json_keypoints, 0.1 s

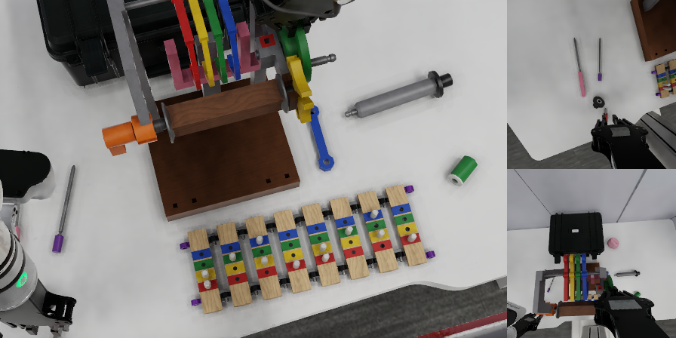R 428 -62 272, 15 -1 -99, 0 -100 1, 8. L 262 265 58, -16 6 -99, -34 -94 0, 22. Camera 110 69 822, 32 -9 -94, -27 -96 0
{"right": {"points": [409.4, -61.3, 390.8, 427.7, -48.3, 272.1, 427.6, -76.1, 272.3]}, "left": {"points": [281.3, 258.3, 175.8, 255.1, 245.4, 57.5, 269.2, 284.9, 57.6]}}

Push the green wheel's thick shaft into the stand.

{"right": {"points": [409.1, -61.4, 391.0, 427.6, -52.2, 272.4, 427.5, -72.2, 272.5]}, "left": {"points": [281.5, 258.1, 175.8, 255.1, 245.1, 57.6, 269.3, 285.0, 57.6]}}
